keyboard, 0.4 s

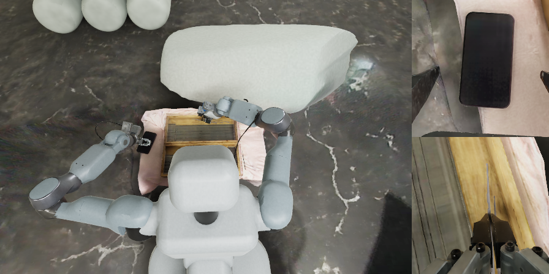R -52 1245 838, -45 85 29, 21 -22 95, 3. L -387 1214 683, 12 86 49, 97 0 -24, 101. Camera 1533, -2 87 50, 100 2 0

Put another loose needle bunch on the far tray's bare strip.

R> a2 f11 w2 z15
